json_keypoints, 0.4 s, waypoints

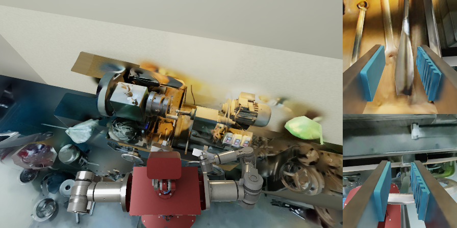R 309 -270 80, 35 -21 -91, -34 -94 9, 20. L 391 20 33, 58 -15 -80, -31 -95 -5, 33. Camera -92 -20 1406, 48 -1 -88, -1 -100 0
{"right": {"points": [266.8, -244.4, 188.9, 316.0, -251.0, 77.9, 302.6, -288.3, 81.3]}, "left": {"points": [320.9, 38.2, 128.4, 382.8, -5.2, 31.5, 399.1, 45.5, 33.9]}}

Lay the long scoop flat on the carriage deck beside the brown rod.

{"right": {"points": [266.5, -244.4, 188.8, 315.9, -251.1, 77.9, 302.5, -288.0, 81.1]}, "left": {"points": [322.3, 37.1, 133.1, 382.0, -12.1, 37.7, 398.8, 38.0, 37.0]}}
